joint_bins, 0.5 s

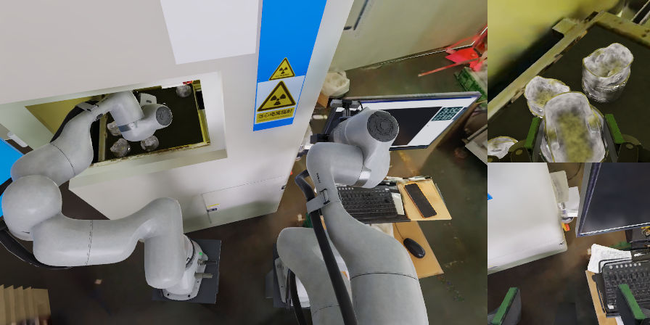R joints -2 -63 -7 -162 -3 127 -6, 349 -279 626, 46 1 -89, 3 -100 0, 86. L joints -77 -58 92 -136 125 105 -104, 554 532 443, 42 69 -59, 84 -54 -3, 59. Camera -154 7 1365, 48 0 -88, 5 -100 2

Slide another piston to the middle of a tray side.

128 128 128 128 128 128 128 255 122 128 124 134 121 124 131 53
